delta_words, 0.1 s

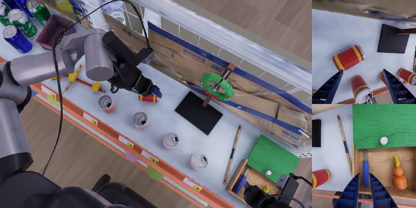R 301 775 -43, 0 90 43, 79 26 -55, 20. L -25 746 265, 43 90 -6, 80 -42 -43, 84. Camera 843, 0 96 29, 100 0 0

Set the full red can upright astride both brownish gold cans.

R tipaway 0 close 1 L right 1 down 6 away 2 tipaway 6 cw 13 tipleft 2 open 1
